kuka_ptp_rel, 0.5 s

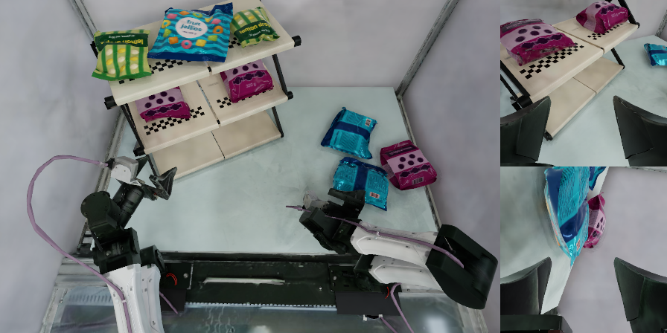R joints 55 63 16 -19 66 -27, 212 -290 86, 84 -39 -37, 34 -15 93, 83. L joints 19 16 29 -10 42 -3, 222 264 287, 93 -37 5, -37 -93 0, 82. Camera -171 6 950, 51 3 -86, 2 -100 -2

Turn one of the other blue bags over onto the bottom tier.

R: PTP_REL {A1 0.00, A2 -0.04, A3 -0.06, A4 -0.03, A5 0.00, A6 0.00}
R: GRIP(83.9)
L: PTP_REL {A1 -0.62, A2 0.00, A3 0.14, A4 -0.23, A5 -0.63, A6 0.07}
L: GRIP(82.5)
